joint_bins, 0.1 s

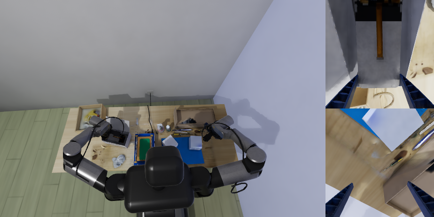R joints -76 -104 86 -109 86 -62 -14, 325 -427 181, 7 -5 -100, 77 64 3, 101. L joints -86 81 -100 -91 -85 -60 -13, 385 411 133, 3 11 -99, -96 27 0, 72. Camera 21 -26 1299, 44 -2 -90, -7 -100 -1

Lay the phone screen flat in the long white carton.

128 128 128 128 128 128 128 255 128 122 123 122 112 128 110 79
